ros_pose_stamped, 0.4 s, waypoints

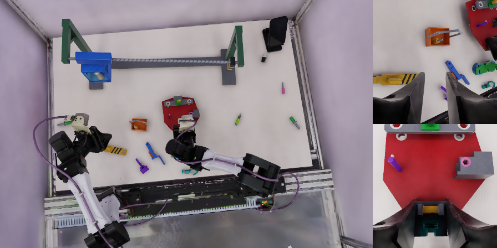R 276 6 68, 86 6 -51, 3 -100 -7, 38. L 253 298 198, 66 -45 -60, -19 -88 44, 27. Camera 40 21 1391, 19 -3 -98, -10 -99 1
right_pose: {position: {x: 0.2764, y: 0.0055, z: 0.0682}, orientation: {x: -0.870, y: 0.003, z: -0.492, w: 0.038}}
right_gripper: {position: 0.0381}
left_pose: {position: {x: 0.2526, y: 0.2978, z: 0.1983}, orientation: {x: 0.894, y: -0.002, z: 0.372, w: 0.249}}
left_gripper: {position: 0.0270}

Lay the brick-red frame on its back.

right_pose: {position: {x: 0.2705, y: -0.0120, z: 0.0478}, orientation: {x: -0.868, y: -0.003, z: -0.497, w: 0.001}}
right_gripper: {position: 0.0000}
left_pose: {position: {x: 0.2406, y: 0.2921, z: 0.1839}, orientation: {x: 0.898, y: -0.003, z: 0.345, w: 0.272}}
left_gripper: {position: 0.0275}
